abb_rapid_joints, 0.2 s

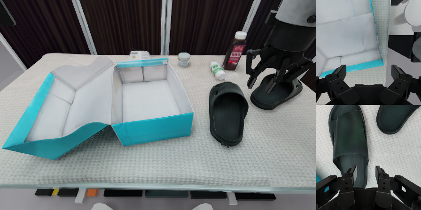R joints 11 -9 -20 -155 -6 147 -25, 401 -308 145, 0 0 -100, -41 -91 0, 36. L joints 0 -40 0 -154 -1 112 45, 325 244 308, -4 -2 -100, -100 0 4, 85. Camera 81 -21 381, 71 -1 -70, -1 -100 0
T_ROB_R: MoveAbsJ [11.1,-8.6,-20.3,-155.0,-5.6,146.7,-24.8], vmax, fine, tool0;
T_ROB_R: g_MoveTo 35.7;
T_ROB_L: MoveAbsJ [-0.4,-39.8,0.1,-153.8,-1.2,112.1,45.4], vmax, fine, tool0;
T_ROB_L: g_MoveTo 84.9;

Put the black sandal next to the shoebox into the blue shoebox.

T_ROB_R: MoveAbsJ [11.5,-7.1,-20.8,-154.5,-4.9,147.8,-28.0], vmax, fine, tool0;
T_ROB_R: g_MoveTo 35.8;
